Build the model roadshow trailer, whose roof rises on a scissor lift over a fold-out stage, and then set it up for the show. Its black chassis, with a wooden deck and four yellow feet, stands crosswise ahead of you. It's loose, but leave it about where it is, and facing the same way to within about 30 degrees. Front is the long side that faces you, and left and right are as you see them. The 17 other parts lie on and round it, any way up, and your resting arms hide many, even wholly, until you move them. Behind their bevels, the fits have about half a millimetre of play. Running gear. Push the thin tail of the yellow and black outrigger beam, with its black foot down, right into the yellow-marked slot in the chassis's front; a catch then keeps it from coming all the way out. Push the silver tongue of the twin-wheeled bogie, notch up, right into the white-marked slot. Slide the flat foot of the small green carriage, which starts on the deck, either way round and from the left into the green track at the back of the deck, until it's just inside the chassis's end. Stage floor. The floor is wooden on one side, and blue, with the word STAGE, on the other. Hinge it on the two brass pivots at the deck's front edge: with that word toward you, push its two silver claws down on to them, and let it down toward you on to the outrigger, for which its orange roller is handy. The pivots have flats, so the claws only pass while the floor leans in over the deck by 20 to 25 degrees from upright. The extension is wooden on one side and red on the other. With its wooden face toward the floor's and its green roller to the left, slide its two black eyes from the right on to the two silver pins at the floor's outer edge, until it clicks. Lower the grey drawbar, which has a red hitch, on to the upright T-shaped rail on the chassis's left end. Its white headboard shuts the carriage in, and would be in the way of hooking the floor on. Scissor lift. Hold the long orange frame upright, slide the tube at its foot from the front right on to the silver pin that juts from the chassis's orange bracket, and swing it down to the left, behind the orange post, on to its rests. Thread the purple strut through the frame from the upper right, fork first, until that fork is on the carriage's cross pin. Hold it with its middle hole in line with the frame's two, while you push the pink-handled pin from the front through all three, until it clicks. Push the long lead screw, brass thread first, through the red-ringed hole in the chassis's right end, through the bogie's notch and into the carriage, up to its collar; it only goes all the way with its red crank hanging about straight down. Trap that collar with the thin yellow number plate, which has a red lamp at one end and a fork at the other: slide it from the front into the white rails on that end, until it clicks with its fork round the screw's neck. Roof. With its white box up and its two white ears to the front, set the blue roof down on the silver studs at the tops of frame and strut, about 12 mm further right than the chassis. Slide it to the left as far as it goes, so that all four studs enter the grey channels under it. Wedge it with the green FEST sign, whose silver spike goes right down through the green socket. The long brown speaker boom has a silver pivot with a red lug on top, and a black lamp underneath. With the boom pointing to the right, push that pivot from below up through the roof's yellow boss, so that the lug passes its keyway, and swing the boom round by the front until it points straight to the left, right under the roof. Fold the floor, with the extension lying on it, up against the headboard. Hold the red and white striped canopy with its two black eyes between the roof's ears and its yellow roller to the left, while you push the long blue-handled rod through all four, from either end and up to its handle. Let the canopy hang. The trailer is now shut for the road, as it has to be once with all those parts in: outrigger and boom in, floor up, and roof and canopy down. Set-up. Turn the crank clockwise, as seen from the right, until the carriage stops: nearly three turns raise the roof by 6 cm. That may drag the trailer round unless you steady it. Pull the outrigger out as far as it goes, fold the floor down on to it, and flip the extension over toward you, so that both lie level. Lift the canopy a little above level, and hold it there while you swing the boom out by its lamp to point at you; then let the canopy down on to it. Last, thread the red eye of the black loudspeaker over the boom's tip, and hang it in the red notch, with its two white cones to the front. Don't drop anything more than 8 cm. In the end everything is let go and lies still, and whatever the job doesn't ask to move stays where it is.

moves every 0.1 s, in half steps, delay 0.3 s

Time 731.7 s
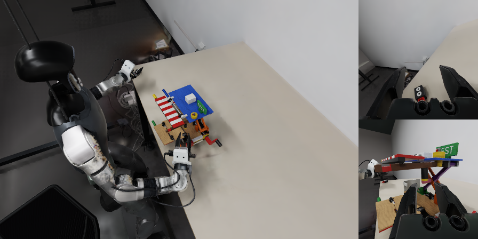C550 R508664370512471595599497486025e459667318 L450674487547505588581538455052e394670416

L483534508480490487500
L487534505480492487500
L487538505478492486500
L492524503486496492500
L496522500488496493500
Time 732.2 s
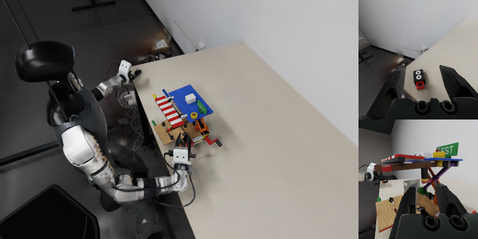C550 R508664370512471595599497486025e459667318 L445682490540517590589518457052e396672414

L498520499490496493500
L496522498488496493500
L496520498487498494500
L498518499488498493500
L498520499488498493500
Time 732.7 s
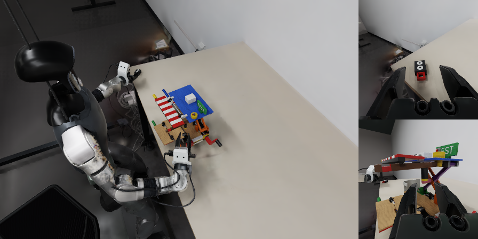C550 R508664370512471595599497486025e459667318 L442687491537524590592507461052e398673413

L500516500492498494500
L501510498
L503506497
L506504496
L506504496
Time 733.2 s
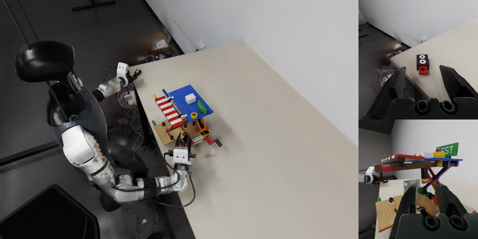C550 R508664370512471595599497486025e459667318 L441689491535528589593501463052e398673413

L505502498
L505502498
L505502498
hold
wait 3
L503508514
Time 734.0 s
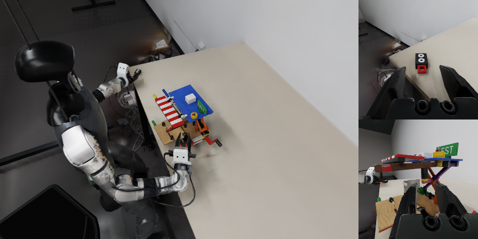C550 R508664370512471595599497486025e459667318 L442690490536528589593500462052e399673413

L505514528501500503500
L501514527
L500512524
L503508523
L504502526
L501504522
L499502517
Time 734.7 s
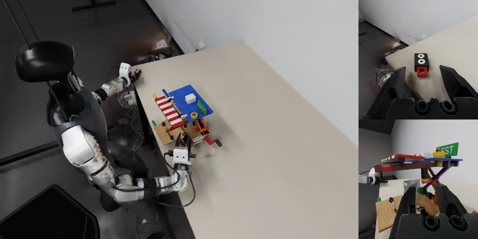C550 R508664370512471595599497486025e459667318 L444693495536529589592500462052e403672416

L500502515
L502498516
L503498519
L502498516
L500500511
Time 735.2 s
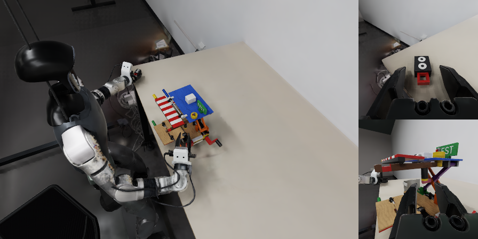C550 R508664370512471595599497486025e459667318 L445694499536529589593500462052e406670419

L498498506
L498494506
L498492504
L498492504
L500492504
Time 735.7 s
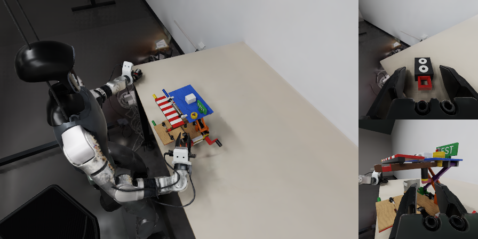C550 R508664370512471595599497486025e459667318 L445695500536529589593501462052e407669421

L501494503
L499496502
hold
L500498500500498500460
L500498500500498500460
L500500500500500500462
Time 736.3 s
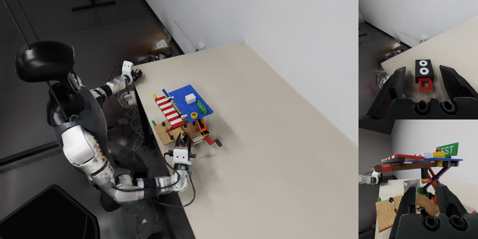C550 R508664370512471595599497486025e459667318 L445694501536529589593501462046e407669421

L500504500500500500475
L500502500500500500475
L500502500500500500475
L501474498
L499446497
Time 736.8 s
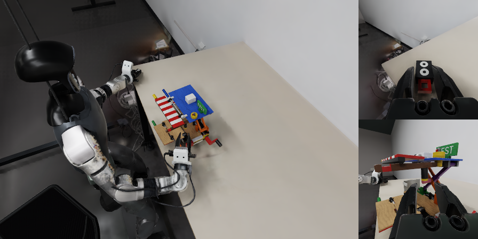C550 R508664370512471595599497486025e459667318 L445694501535528589593501463026e407669421

L503450499
L504468502
L502492501
L499494502
L499494502
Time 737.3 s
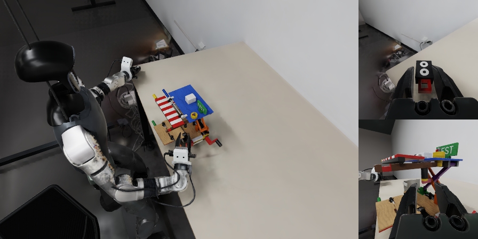C550 R508664370512471595599497486025e459667318 L445688500536529589592503462026e405669421

L499494502
L499496502
hold
hold
hold
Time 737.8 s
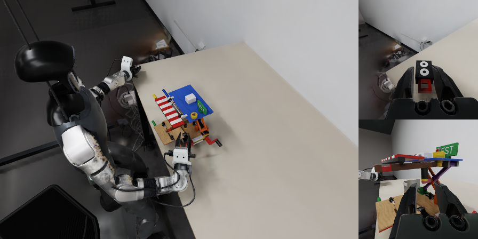C550 R508664370512471595599497486025e459666317 L445687500536528589593502462026e405669421

hold
R504498486488502503540 L524486489501508498490
R508496471478502506540 L551474478502516496490
R509494465473500508540 L572464470502524494490
R507494479482500507524 L556476476502518496490
R504494480482502507512 L556476476502518496490
R502494479480502506500 L564470473502522496490
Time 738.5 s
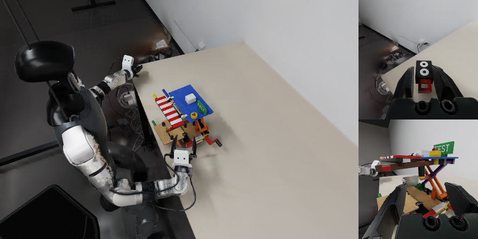C550 R509664365514482597599497486069e458664312 L451683498542526587590500457026e406669421

R502496475474502509500 L577464468502526494490
R503494484482502505500 L554474476502518496490
R501498483482502505500 L553474473503518497490
R499498482480502506500 L560470467503522497490
R498500475473502508500 L572460459504526495490
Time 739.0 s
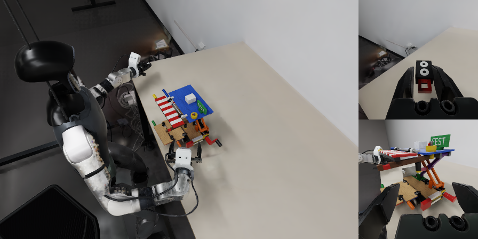C550 R509664361515500599599500485081e458659304 L463677494555523581583498444026e409668423

R498498484481502505500 L552472470502520494490
R497500486482504505500 L549472467504520495490
R497502481479504504500 L553468462504522495490
R495504476472504503500 L566456452505526493490
R498498484482504501500 L548468464504520495490
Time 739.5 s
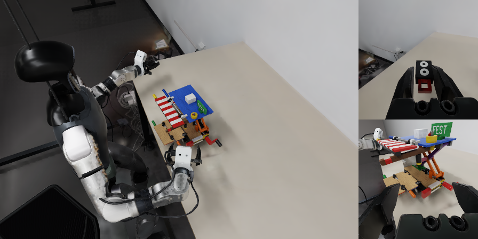C550 R508665358515516598599501485081e458654299 L474671488566520573575498433026e412667424

R498498484481506503500 L547470462504520495490
R500500480479506504500 L550464456504522495490
R498502475472506503500 L561456446507526494490
R499500482482504501500 L543468460504520495490
R502496490492504499500 L542470457504520495490
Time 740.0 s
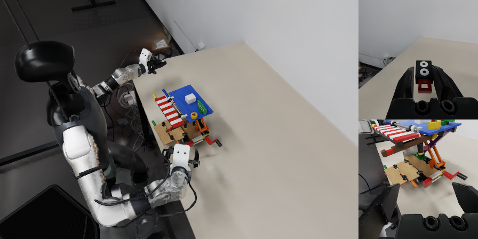C550 R506667353515537592599501483081e457649295 L486662479578514561562498421026e415666425

R506492496 L545462452507524494490
R509492495 L554452441508528492490
R508492492 L539466456505520493490
R508492492 L536468452504520495490
R507494494 L539464445507524494490e511486509
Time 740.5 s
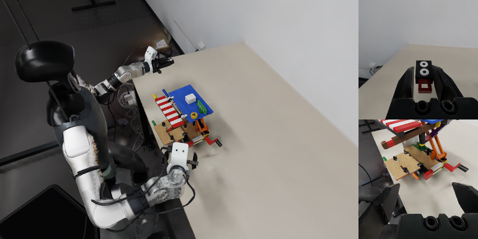C550 R505668352515543589599501483081e457646293 L495654470587508548548500412026e418664426

R505496498 L548454434509528493490e517482512
R503498497 L534464452507520494490
L534464447505522493490
L532458442508524492490
L538452433510528491490
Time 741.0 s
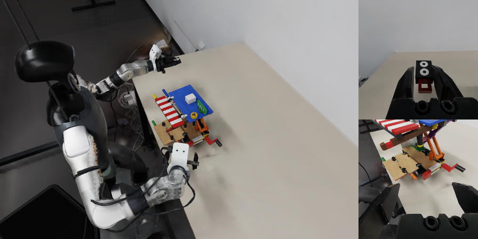C550 R506667352517542589598500482081e456645293 L502648461593503536536503407026e420662428

L526466450507520494490
L524466449507520494490
L525460441509524493490
L531452428510528491490
L520468450507520494490
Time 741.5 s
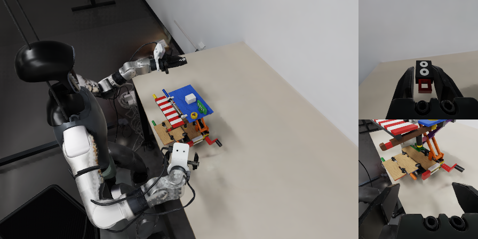C550 R506667351517542589598500481081e456645293 L508640449598497519519508402026e424659428

L516466448507520494490
L519460436509524493490
L521452426512528492490
L518456423514528493490
L515458419514530493490
